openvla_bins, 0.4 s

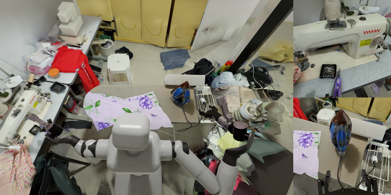R 370 73 977, -32 -36 87, 92 -33 20, 71. L -784 212 1198, -73 -1 68, 42 -79 44, 71. Camera 1327, 2 -48 -88

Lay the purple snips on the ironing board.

128 128 128 128 128 128 255 128 133 129 127 127 124 255
